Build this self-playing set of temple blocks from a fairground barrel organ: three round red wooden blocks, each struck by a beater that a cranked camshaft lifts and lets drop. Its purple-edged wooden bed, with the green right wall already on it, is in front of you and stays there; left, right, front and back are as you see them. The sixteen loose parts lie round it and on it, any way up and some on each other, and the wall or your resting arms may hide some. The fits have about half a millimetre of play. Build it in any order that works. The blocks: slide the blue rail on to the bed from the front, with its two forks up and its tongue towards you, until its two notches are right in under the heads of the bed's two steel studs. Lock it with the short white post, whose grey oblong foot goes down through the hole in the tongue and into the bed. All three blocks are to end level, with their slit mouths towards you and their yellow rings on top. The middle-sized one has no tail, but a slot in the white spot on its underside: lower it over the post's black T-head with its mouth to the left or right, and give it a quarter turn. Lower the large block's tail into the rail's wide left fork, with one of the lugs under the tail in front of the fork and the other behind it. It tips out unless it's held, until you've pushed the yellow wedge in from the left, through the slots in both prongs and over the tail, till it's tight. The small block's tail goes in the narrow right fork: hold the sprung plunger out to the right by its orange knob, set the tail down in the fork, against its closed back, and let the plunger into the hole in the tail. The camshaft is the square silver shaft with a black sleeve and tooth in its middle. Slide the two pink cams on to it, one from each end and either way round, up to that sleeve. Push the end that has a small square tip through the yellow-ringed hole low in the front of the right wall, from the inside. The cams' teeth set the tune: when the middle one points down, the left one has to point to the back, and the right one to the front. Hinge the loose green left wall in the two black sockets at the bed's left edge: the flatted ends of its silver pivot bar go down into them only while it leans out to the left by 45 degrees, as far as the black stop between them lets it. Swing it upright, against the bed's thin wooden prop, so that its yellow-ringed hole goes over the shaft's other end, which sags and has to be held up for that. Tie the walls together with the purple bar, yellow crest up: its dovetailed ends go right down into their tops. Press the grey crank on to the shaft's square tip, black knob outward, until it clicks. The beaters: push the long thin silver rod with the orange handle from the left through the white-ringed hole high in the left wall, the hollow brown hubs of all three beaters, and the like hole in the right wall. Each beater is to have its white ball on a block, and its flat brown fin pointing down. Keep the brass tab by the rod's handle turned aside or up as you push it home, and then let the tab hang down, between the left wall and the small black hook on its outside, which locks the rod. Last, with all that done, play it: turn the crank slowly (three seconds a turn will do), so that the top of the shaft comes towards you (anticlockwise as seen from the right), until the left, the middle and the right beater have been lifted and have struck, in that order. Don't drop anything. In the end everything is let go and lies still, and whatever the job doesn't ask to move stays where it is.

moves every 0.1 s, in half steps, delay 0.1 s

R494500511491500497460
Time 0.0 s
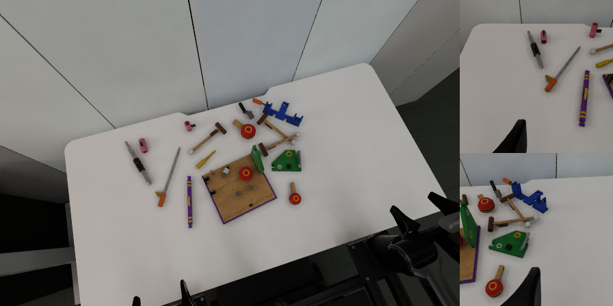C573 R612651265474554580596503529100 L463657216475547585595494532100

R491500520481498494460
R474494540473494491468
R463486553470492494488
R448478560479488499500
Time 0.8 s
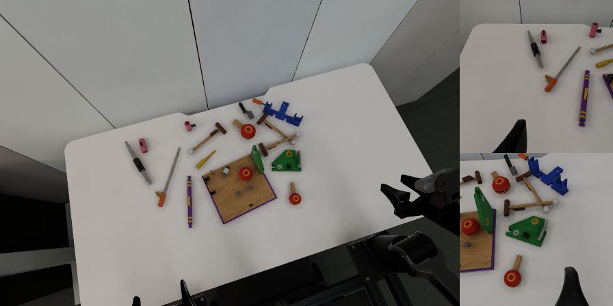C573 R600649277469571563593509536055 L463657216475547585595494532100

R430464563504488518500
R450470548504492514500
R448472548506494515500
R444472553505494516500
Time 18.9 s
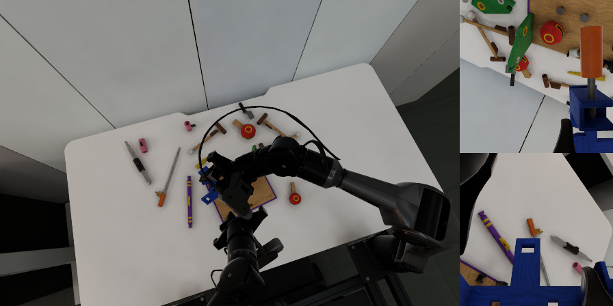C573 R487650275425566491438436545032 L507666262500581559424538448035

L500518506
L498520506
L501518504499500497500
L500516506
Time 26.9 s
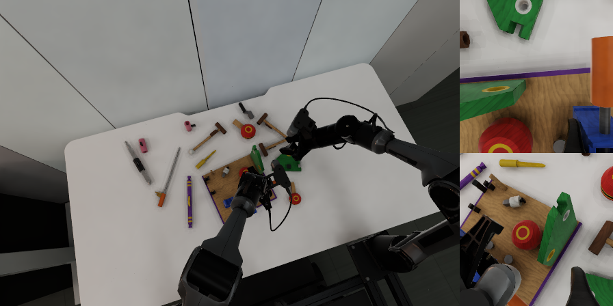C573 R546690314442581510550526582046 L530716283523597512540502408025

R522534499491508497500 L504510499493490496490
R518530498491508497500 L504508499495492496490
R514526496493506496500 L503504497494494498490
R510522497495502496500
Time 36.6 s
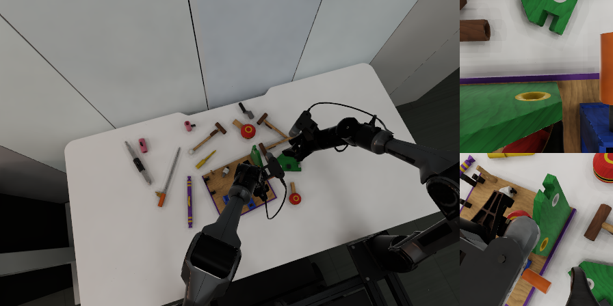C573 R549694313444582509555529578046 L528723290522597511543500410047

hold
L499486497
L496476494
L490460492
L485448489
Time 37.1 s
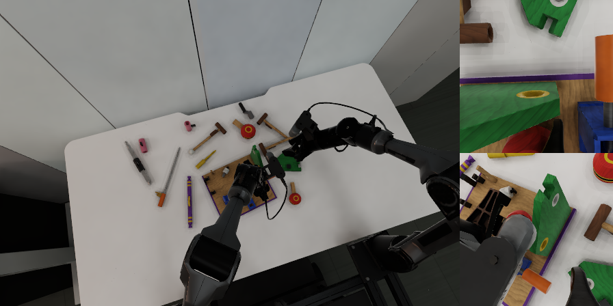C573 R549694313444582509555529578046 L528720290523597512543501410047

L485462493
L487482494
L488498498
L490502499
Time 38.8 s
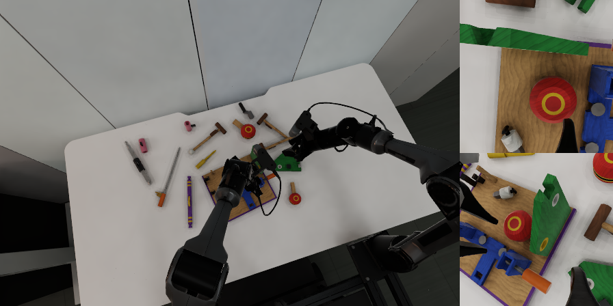C573 R549694313444582509555529578046 L517707291520597515559501419032

L421508513499454497500
L431526510499458497500
L446530511503466499500
L458528511503474499500
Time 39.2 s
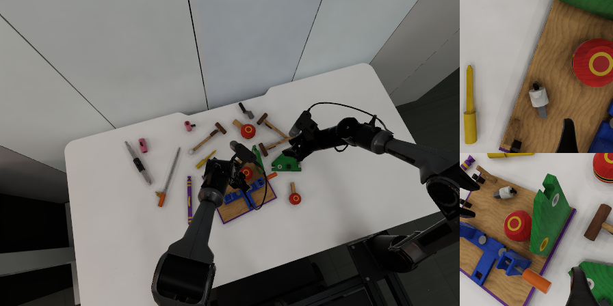C573 R549694313444582509555529578046 L505707292516597518577499437032

L469528511504480499500
L474526508503484499500
L479526506503488499500
L482524504503490499500
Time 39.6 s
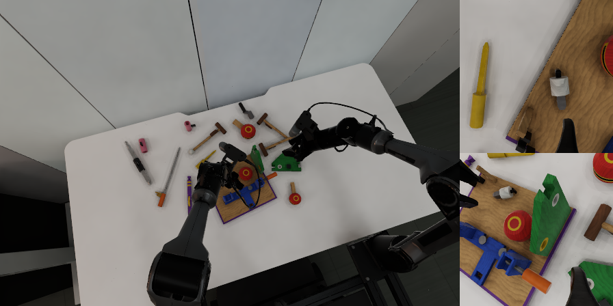C573 R549694313444582509555529578046 L499711293514597520584499446032

L484522503502492501500
L488520504500492500500
L488520504500492500500
L486520504500492500500
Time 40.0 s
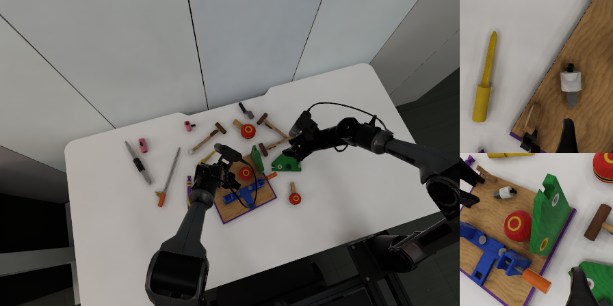C573 R549694313444582509555529578046 L497713293513597521587499450032

L490518505502494501500
L494514504
L497510503
L499510502
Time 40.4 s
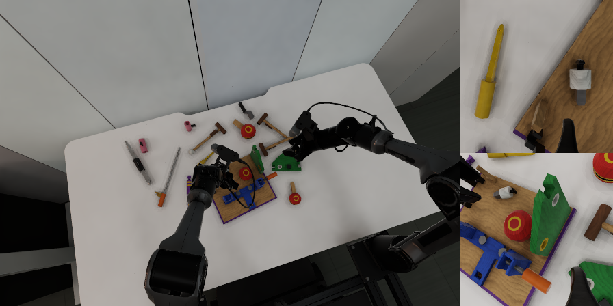C573 R549694313444582509555529578046 L495714293512597522588499453032

L501508503
L502508501
L500504500
hold
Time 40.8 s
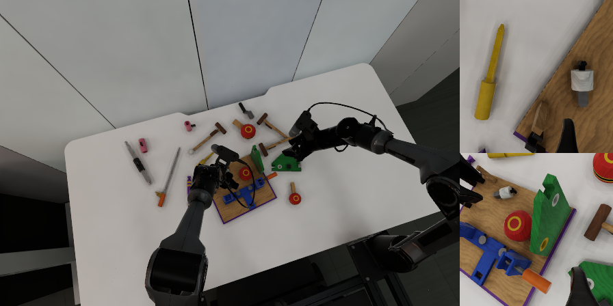C573 R549694313444582509555529578046 L495715293512597522588500453032

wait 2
L501506503
L501512504
L502512505
L502512507
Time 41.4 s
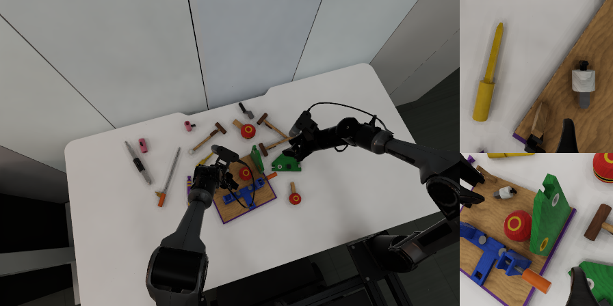C573 R549694313444582509555529578046 L495717293512597522588499453032

L503512510503502499500
L503508510
L503508510
L505510510
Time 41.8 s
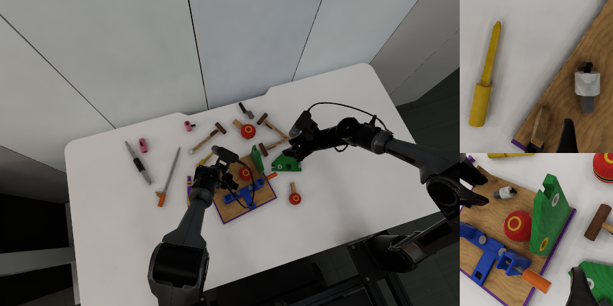C573 R549694313444582509555529578046 L495719294512597522588500453032

L506512508
L507512511
L507510511
L506508513
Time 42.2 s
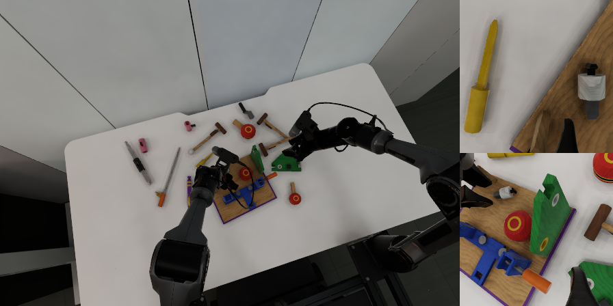C573 R549694313444582509555529578046 L495722294512597521588500453032

L508508513
L508508513
L508508513
L509502511
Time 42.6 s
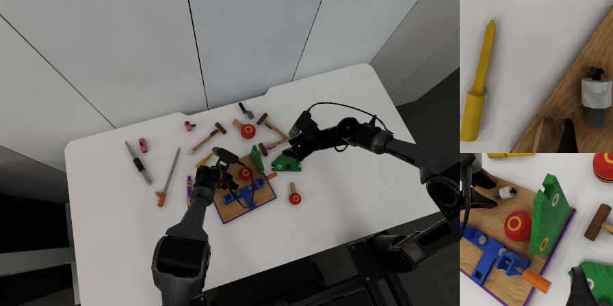C573 R549694313444582509555529578046 L495725294512597521588500453032

L509498511
L508494509
L508494509
L508494509
L508494507
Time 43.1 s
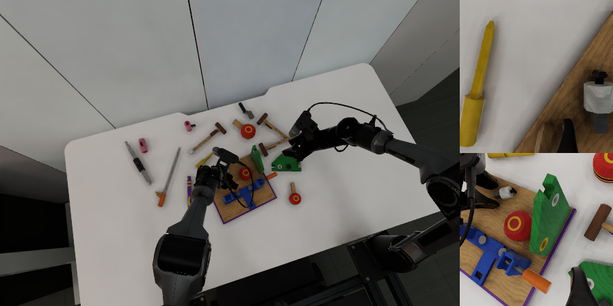C573 R549694313444582509555529578046 L495726295512597522588500453032

L506494506
L505496504
L504496501
hold
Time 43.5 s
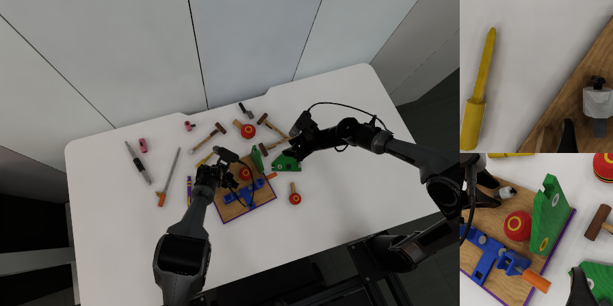C573 R549694313444582509555529578046 L496725296512597522588500453032

L502500501500500500469
L500500500500500500469
L500500500500500500483
L500500500500500500494
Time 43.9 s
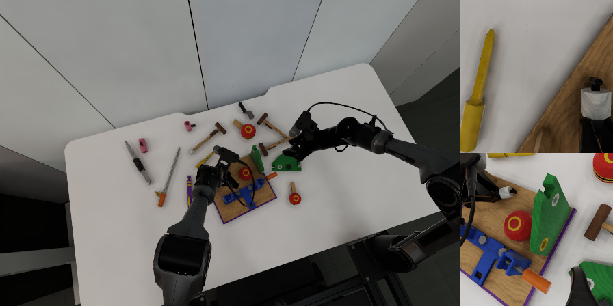C573 R549694313444582509555529578046 L496725296513597523588500453008

L500500500500500500494
L500500500500500500494
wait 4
L500488500
L500476500
L497456501504502501494
L494438504508502503494
L482424515519506506494
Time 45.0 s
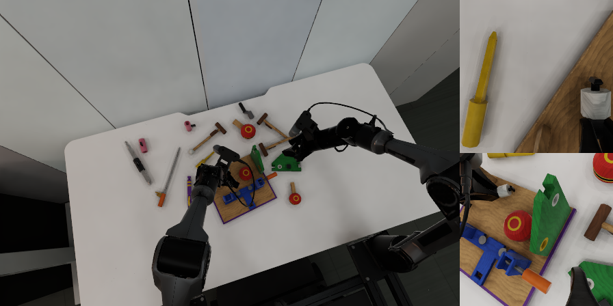C573 R549694313444582509555529578046 L496722296513596524588500452008

L470420519528508510494
L472446514522508510494
R485490495494506504495 L467446516526508511494
R470480490486512510495 L462438519530510512494
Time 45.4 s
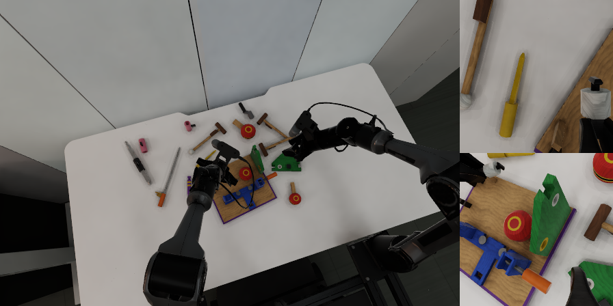C573 R549694313444582509555529578045 L494711300511593535586509450008

R472480490488512511500 L468446514526508511494
R453464484482516515500 L467436516530510512494
R436450476476518519500 L465426516535512514494
R422436467468522525500 L464414513541514516494
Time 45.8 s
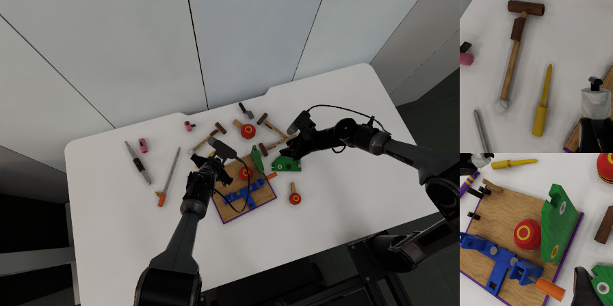C573 R546693312442581507560537571042 L490702303509587548583521448008

R417428463465524528500 L464406513545514515494
R419422460463522528500 L470410509545514515494
R422420457461520527500 L473418506545516515494
R423418453459518526500 L489428496542520512494
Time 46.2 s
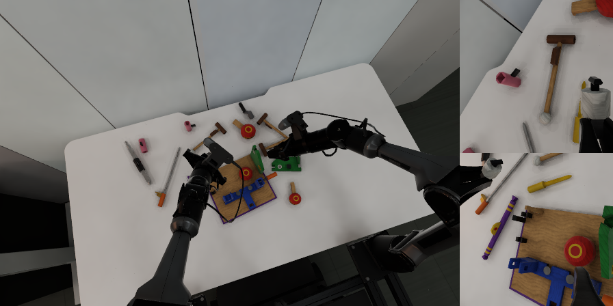C573 R534685306433574501564556552042 L485688305507574567576540448008

R426418450459518526500 L501436490541522510494
R431418447458516524500 L518444479537528504494
R436420446459512522500 L531450472534532501494
R450434460471508518500 L530464474523526500493
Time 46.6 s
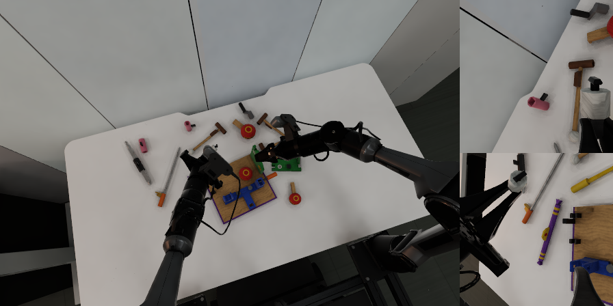C573 R523675299425566494562573530042 L486678303514558580566555449008

R455436457471506518500 L537470466518526496493
R457436458471506516500 L539476460513524492493
R459436459471504516500 L539478459511526491493
R470448471483502513500 L536484462509524492493
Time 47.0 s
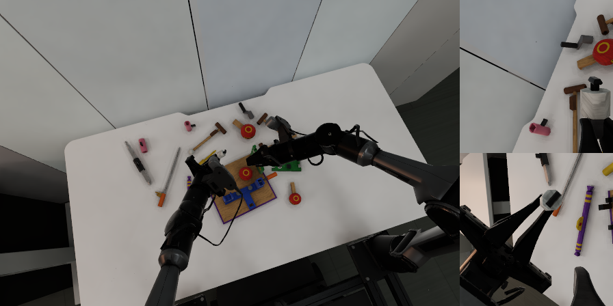C573 R516669293421560487558580513042 L492674299527549583559559445008

R483462482492500510500 L531488466506520494493
R491472490497498508500 L525492469504516495493
R492476493500498506500 L520494473502512494493
R494476494500498506500 L514496477502508494493
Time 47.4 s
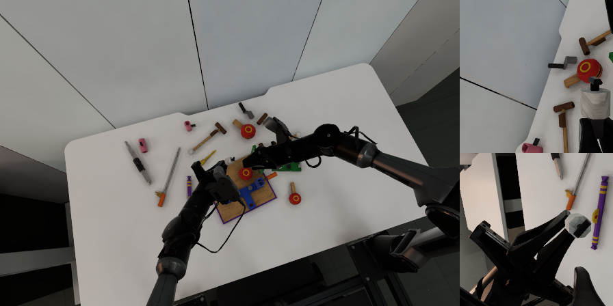C573 R514666291419557485556582508042 L498672294537546581554560441008

R494476494501498504500 L511496480501508496493
R494480494 L511496480501508496493
R496486494 L511496480501508496493
R499496497 L511498480499508496493
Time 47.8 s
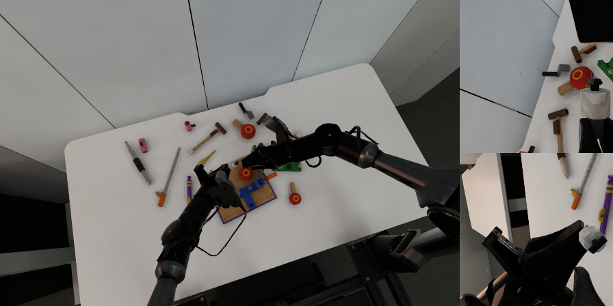C573 R514663290418555485555583508042 L500672291542544579552560439008

L507498485
L503498491
L500498494
L498500493
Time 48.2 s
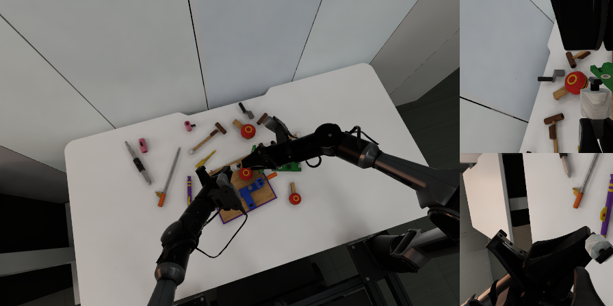C573 R513663290418555485554584508042 L501671290544544578551559438008

L498500495
L498498495
L499498496
hold
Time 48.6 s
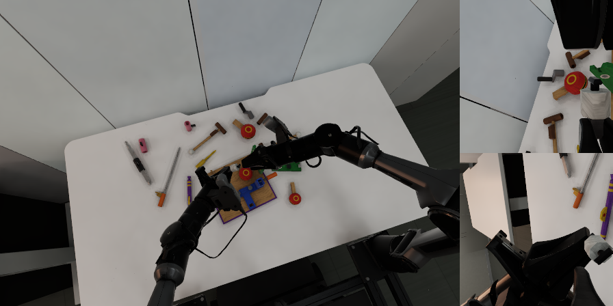C573 R513663290418555485554584508042 L501671290545544578552559438008

hold
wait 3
R496502501
R489506501500498500500
R487508502
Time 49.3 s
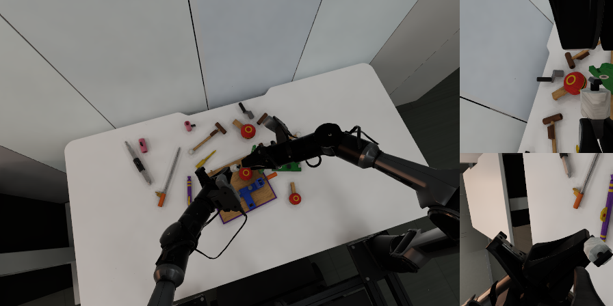C573 R513663290418555485554584508042 L501671289545544578552558437008

R485514501500496500500
R484518499
R484518499
R484518497
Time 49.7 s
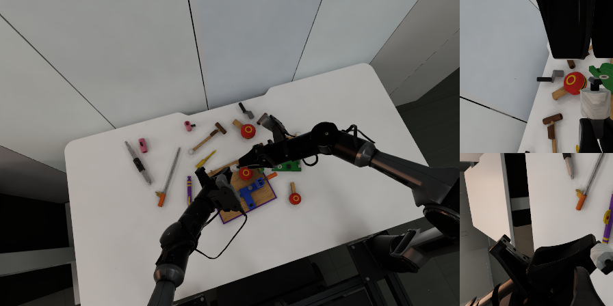C573 R511663291418554484554584510042 L501671289545544578552558437008

R482520496
R482520496
R484520499
R482518502
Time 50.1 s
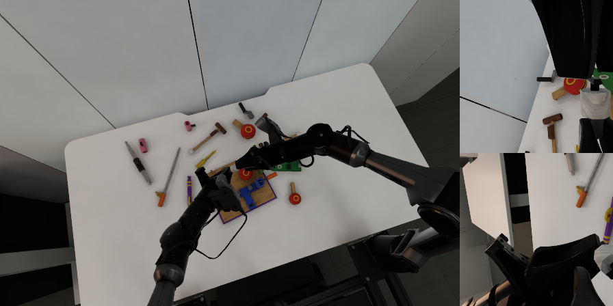C573 R509664289418555483554584510042 L501671289545544578552558437008

R482518502
R480520502
R482520502
R484518503
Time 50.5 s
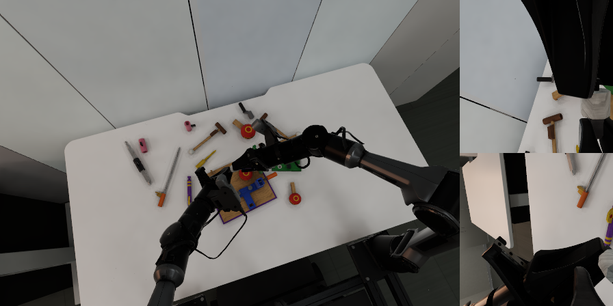C573 R507666289418555483554584510042 L501671289545544578552558437008

R486516504
R490514503
R494512504
R494512504500502500460
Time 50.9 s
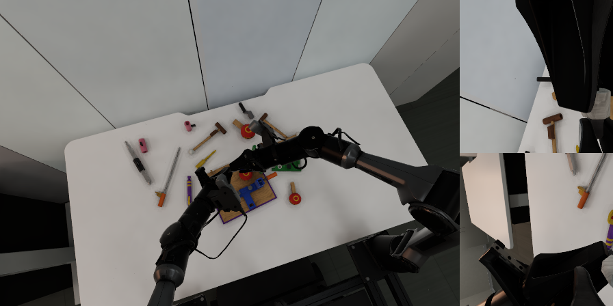C573 R505667289418555483554584511042 L501671289545544578552558437008

R496512505500502500460
R496512505500502500474
R497506503500502500484
R497506501500502500484
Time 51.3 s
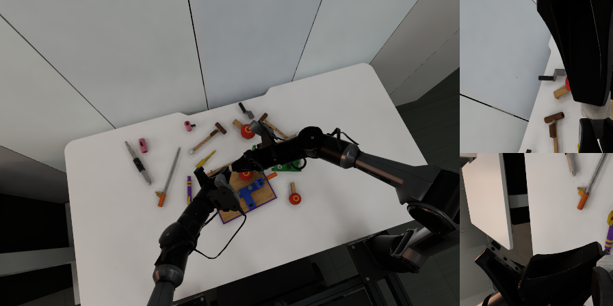C573 R505667289418555483553584511018 L500671289544544578552559438008

R499504502501500498484
R500504500
hold
hold
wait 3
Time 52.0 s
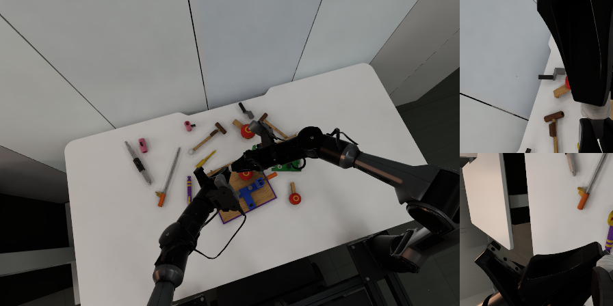C573 R505667289418554483553584510018 L500671289544544578552559438008

hold
hold
L503500499502500501516
L503500499502500501516
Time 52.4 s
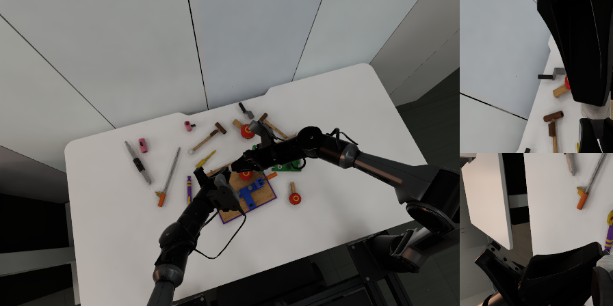C573 R505668289418555483554584510018 L500671289544544578552558438009

L502500501502500501512
L497496501
L497496503
L497496503
